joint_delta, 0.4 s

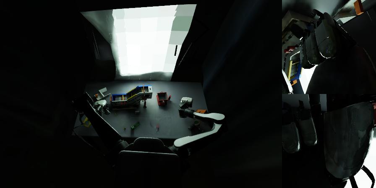R joints -38 -53 54 100 57 -138, 431 -309 57, 11 14 -98, -86 51 -2, 28, tips 30 98 74, 32 44 78, 27 73 8, 43 70 -3, 56 69 -17. L joints 85 -32 42 -49 -48 45, 324 340 81, 11 -61 -79, 90 40 -17, 21, tips 27 -92 79, 28 -45 80, 22 -72 16, 38 -71 6, 54 -70 -5. Camera -198 31 1221, 54 4 -84, 9 -100 2

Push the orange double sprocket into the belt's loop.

R500500500500500500504t500500500i500501500 L496494484527443672509t500499500i500501500r500500500
